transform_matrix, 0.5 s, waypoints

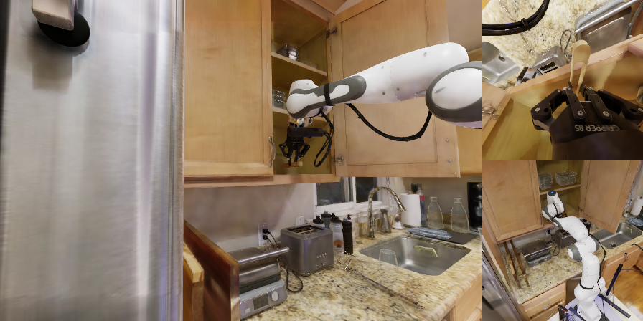R 677 -152 561, 34 -24 -91, 57 82 0, 24. Camera 120 578 514, 79 -61 7, -62 -79 -1
matrix: -0.746 0.570 0.344 0.677 0.515 0.822 -0.242 -0.152 -0.421 -0.003 -0.907 0.561; gripper: 0.024

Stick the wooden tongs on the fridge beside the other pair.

matrix: -0.685 0.698 0.211 0.531 0.710 0.704 -0.026 -0.035 -0.167 0.132 -0.977 0.586; gripper: 0.000
